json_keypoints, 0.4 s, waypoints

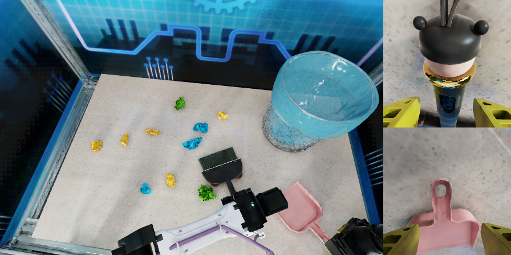R 214 -404 96, -4 19 -98, -62 77 17, 53. L 294 -138 27, 32 -2 -95, -46 87 -17, 46. Camera 174 -8 763, 45 7 -89, 13 -99 -1
{"right": {"points": [218.8, -426.1, 213.4, 237.0, -431.8, 89.3, 191.5, -375.5, 101.8]}, "left": {"points": [255.4, -135.7, 141.1, 278.6, -109.3, 21.8, 309.0, -166.2, 33.1]}}

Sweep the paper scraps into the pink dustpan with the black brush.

{"right": {"points": [212.2, -424.1, 223.6, 241.7, -430.4, 101.7, 186.2, -381.7, 108.2]}, "left": {"points": [255.5, -134.8, 136.6, 278.7, -109.1, 17.2, 308.5, -165.4, 28.4]}}
